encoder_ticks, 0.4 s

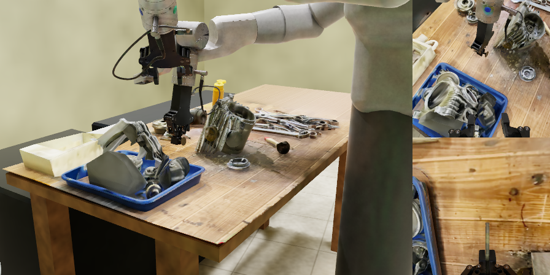R joints 57 -5 -65 -51 134 36 -73, 466 82 50, 5 19 -98, -10 -98 -20, 4. L joints 33 77 -33 -115 -40 36 -59, 360 272 242, 31 -59 -74, -88 -47 1, 36. Camera -85 950 373, 45 -84 -30, -88 -47 0
2693,1989,1311,1473,3567,2459,1215,4,2418,2922,1670,742,1589,2461,1371,36

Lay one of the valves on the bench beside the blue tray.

2605,1986,1273,1343,3547,2371,1188,0,2418,2922,1670,742,1589,2461,1371,36
